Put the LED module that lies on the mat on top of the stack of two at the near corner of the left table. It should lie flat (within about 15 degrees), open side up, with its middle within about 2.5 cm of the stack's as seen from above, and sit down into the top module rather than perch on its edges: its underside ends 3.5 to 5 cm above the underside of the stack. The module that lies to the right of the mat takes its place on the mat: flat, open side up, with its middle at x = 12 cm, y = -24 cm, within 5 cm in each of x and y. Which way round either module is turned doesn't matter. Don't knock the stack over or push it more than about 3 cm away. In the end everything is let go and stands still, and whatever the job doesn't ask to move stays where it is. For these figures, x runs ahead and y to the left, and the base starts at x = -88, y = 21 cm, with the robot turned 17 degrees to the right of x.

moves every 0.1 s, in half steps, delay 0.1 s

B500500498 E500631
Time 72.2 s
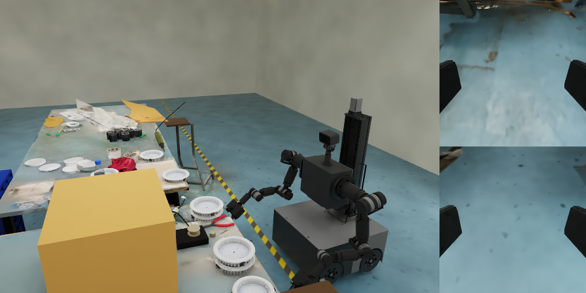C520 R505848787430564470463503593086e620811841 L596863607432567470460501592086e714814652 E500511

R498500504 L500502504 E500631
R498498504 L498502504 E500588
E500525
hold
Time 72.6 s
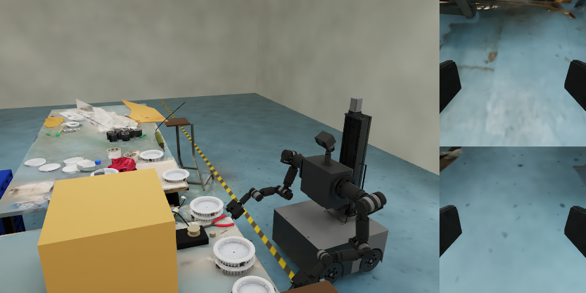C520 R505848788430564470463503593086e620811841 L596863607432567470461501592086e714814652 E500534

hold
R500486500e500486500 L500486500e500486500
R499472502e500472500 L500472500e500472500
R500464500e500464500 L500464500e500464500
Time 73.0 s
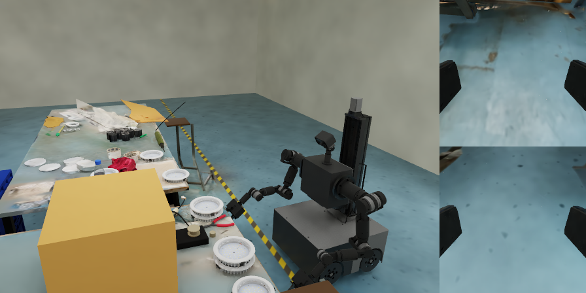C520 R505847788430565470463503593086e620810841 L596862607432567470461501592086e714812652 E500534

R500464500e500464500 L500464500e500464500
R500464500e500464500 L499464502e500464500
R500464500e500464500 L499464502e500464500
R500464500e500464500 L500464500e500464500
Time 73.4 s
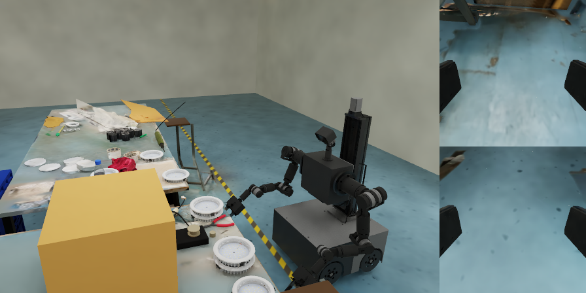C520 R505840788430565470463503593086e620803841 L596855607432567470461501592086e714805652 E500534

R500464500e500464500 L500464500e500464500
R500464500e500464500 L500466500e500464500
R500464500e500464500 L500466500e500464500
R500464500e500464500 L500464500e500464500
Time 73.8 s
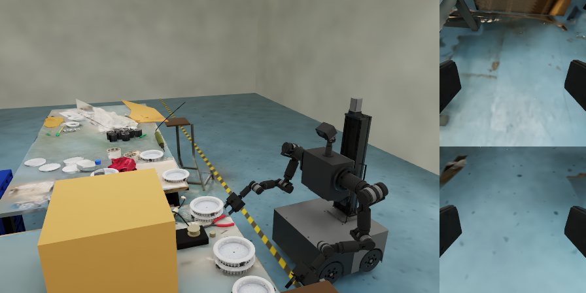C520 R505832788430565470463503593086e620796841 L596848607432567470461501592086e714798652 E500534

R500464500e500464500 L500464500e500464500
R500464500e500464500 L500464500e500464500
R500464500e500464500 L499464502e500464500
R500464500e500464500 L499464502e500464500
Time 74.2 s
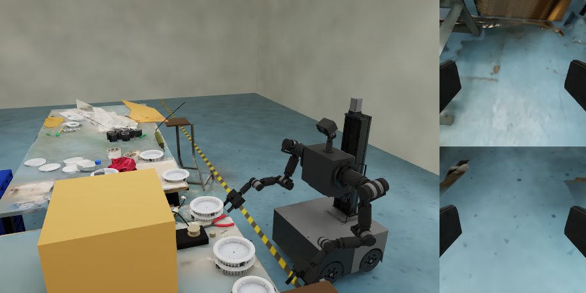C520 R505825788430565470463503593086e620789841 L596840607432567470461501592086e714791652 E500534

R500464500e500464500 L500464500e500464500
R500464500e500464500 L500466500e500464500
R500464500e500464500 L500464500e500464500
R500464500e500464500 L500464500e500464500
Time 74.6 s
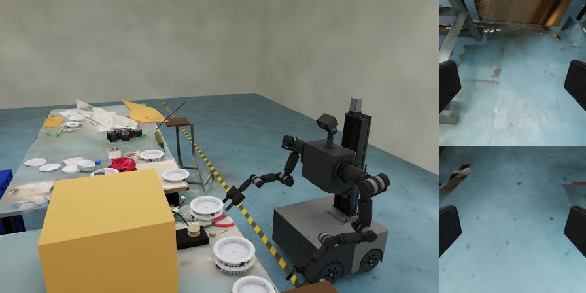C520 R505818788430565470463503593086e620782841 L596833607432567470461501592086e714784652 E500534

R500464500e500464500 L499464502e500464500
R500464500e500464500 L499464502e500464500
R500464500e500464500 L500466500e500464500
R500464500e500464500 L500466500e500464500
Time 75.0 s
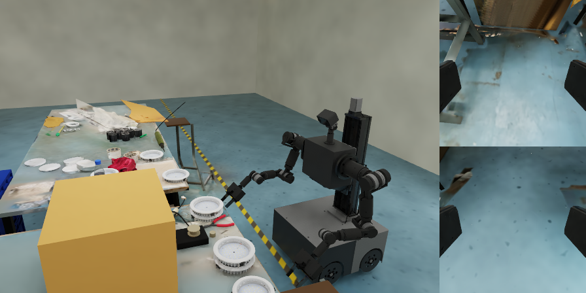C520 R505811788430565470463503593086e620775841 L596826607432567470461501592086e714777652 E500534

R500464500e500464500 L500464500e500464500
R500464500e500464500 L500464500e500464500
R500464500e500464500 L500464500e500464500
R500464500e500464500 L500464500e500464500
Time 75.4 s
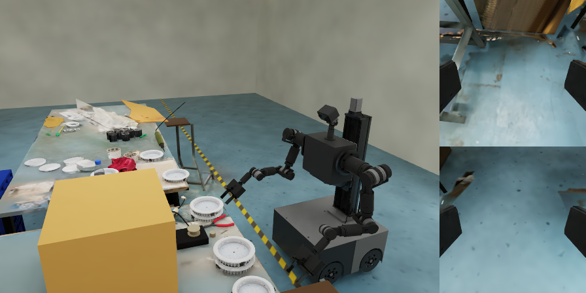C520 R505804788430565470463503593086e620768841 L596819607432567470461501592086e714770652 E500534

R500464500e500464500 L500464500e500464500
R500464500e500464500 L500464500e500464500
R500464500e500464500 L500464500e500464500
R500464500e500464500 L500464500e500464500
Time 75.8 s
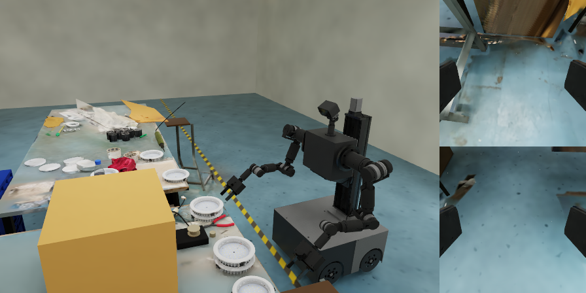C520 R505797788430565470463503593086e620761841 L596812607432567470461501592086e714763652 E500534

R500464500e500464500 L500464500e500464500
R500464500e500464500 L500464500e500464500
R500464500e500464500 L499464502e500464500
R500464500e500464500 L500464500e500464500
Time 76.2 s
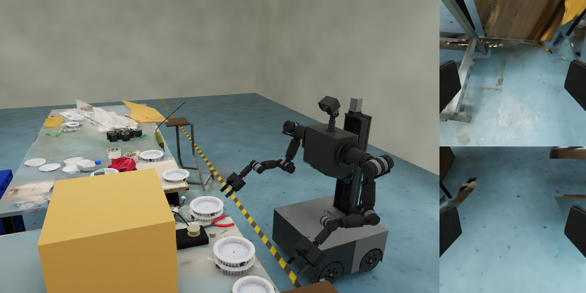C520 R505790788430565470463503593086e620754841 L596805607432567470461501592086e714756652 E500534

R499464502e500464500 L500464500e500466500
R500464500e500464500 L500464500e500466500
R500464500e500464500 L500464500e500464500
R500464500e500464500 L500464500e500464500
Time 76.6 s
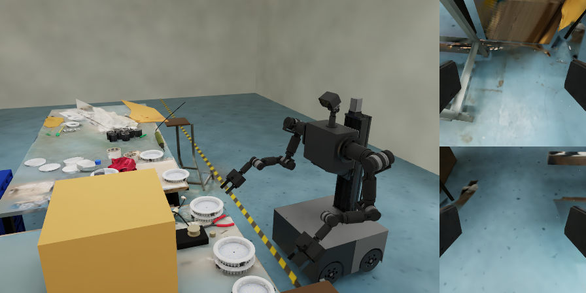C520 R505783788430565470463503593086e620747841 L596798607432567470461501592086e714749652 E500534

R500464500e500464500 L500464500e500464500
R500464500e500464500 L500464500e500464500
R500464500e500464500 L500464500e500464500
R500464500e500464500 L500466500e500464500
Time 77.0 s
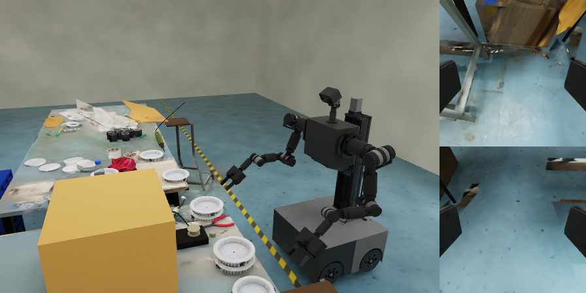C520 R505776788430565470463503593086e620740841 L596791607432567470461501592086e714742652 E500534

R500464500e500464500 L500464500e500464500
R500464500e500464500 L500464500e500464500
R500464500e500464500 L500464500e500464500
R500464500e500464500 L500464500e500464500
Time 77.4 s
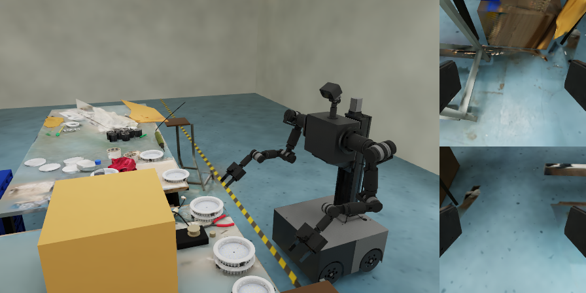C520 R505769788430565470463503593086e620733841 L596784607432567470461501592086e714735652 E500534

R500466500e500464500 L500464500e500464500
R500464500e500464500 L500464500e500464500
R500464500e500464500 L500464500e500464500
R500464500e500464500 L500464500e500464500
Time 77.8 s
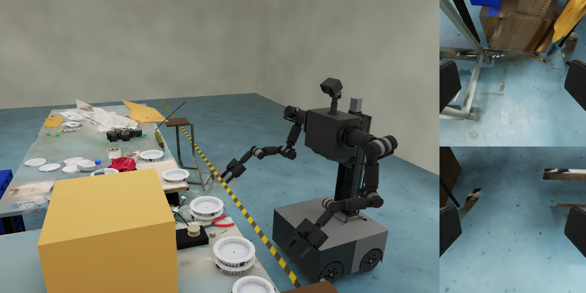C520 R505762788430565470463503593086e620726841 L596777607432567470461501592086e714728652 E500534

R500464500e500464500 L500464500e500464500
R500464500e500464500 L500464500e500464500
R500464500e500464500 L500464500e500464500
R500464500e500464500 L500464500e500464500
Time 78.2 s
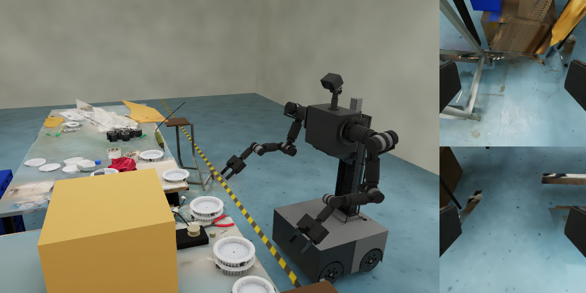C520 R505755788430565470463503593086e620719841 L596770607432567470461501592086e714721652 E500534

R500466500e500464500 L500464500e500464500
R500464500e500464500 L500464500e500464500
R500476500e500476500 L500478500e500476500
R500490500e500490500 L500490500e500490500
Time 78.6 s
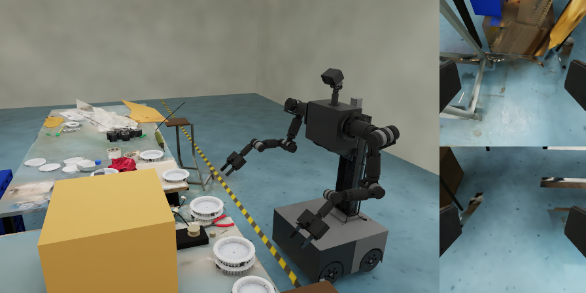C520 R505749788430565470463503593086e620712841 L596764607432567470461501592086e714715652 E500534

Re500498500 Le500498500
Re500498500 Le500498500
Re500498500 Le500498500
Re500498500 Le500498500
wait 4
R500494500496502498500 L497494507496506500500
R502488501494506498500 L492486514494510500500
R503478503490510494489 L485472531487520501489
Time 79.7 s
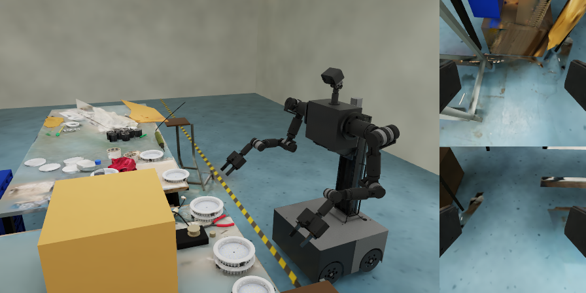C520 R505748788430565470465504593086e620711841 L595762608431566471463503593086e714714651 E500534

R502468505486514492489e479492526 L477460545480530501489
R501458507480518490486e476490527 L473450556474538500486
R504456512480520490489 L468442563471542501488
R503452508477522488485 L466440566471544503484
